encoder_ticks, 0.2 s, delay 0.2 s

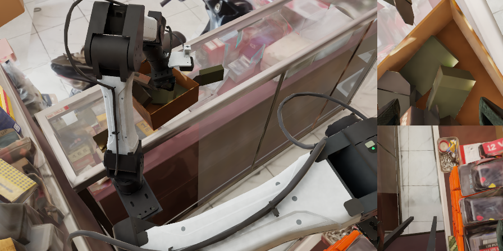R joints -12 77 98 -83 -5 -11, 276 -194 511, 48 -1 -88, 0 -100 1, 98. L joints 51 111 68 -35 13 74, 272 423 215, 30 2 -95, -40 -91 -14, 72. Camera -33 -198 957, 29 48 -83, 85 -52 0
1910,2919,3163,1100,1989,1923,98,2627,3306,2819,1648,2196,2891,72

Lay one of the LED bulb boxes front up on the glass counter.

1910,2919,3163,1100,1989,1923,98,2726,3242,2616,1835,2273,3179,75
